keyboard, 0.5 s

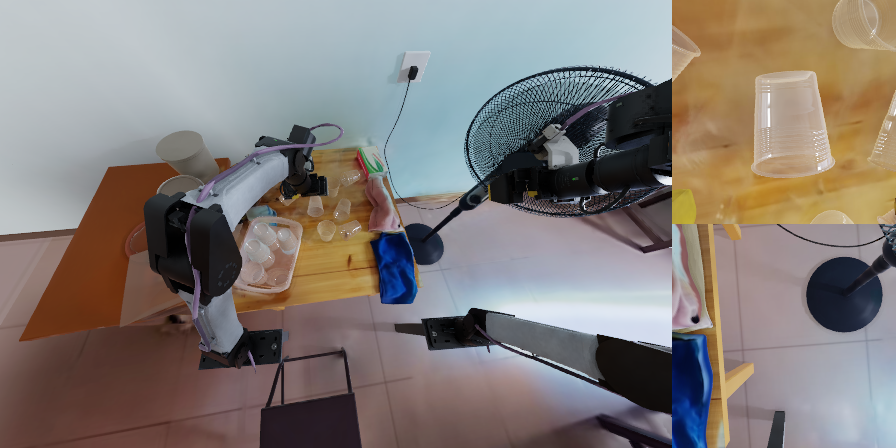R 410 330 258, -5 90 43, 100 2 8, 94. L -72 516 381, 15 95 28, 99 -16 3, 81. Camera 638, 3 89 46, 100 -3 0

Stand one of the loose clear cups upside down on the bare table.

L> d3 f13 w2 l1 x1
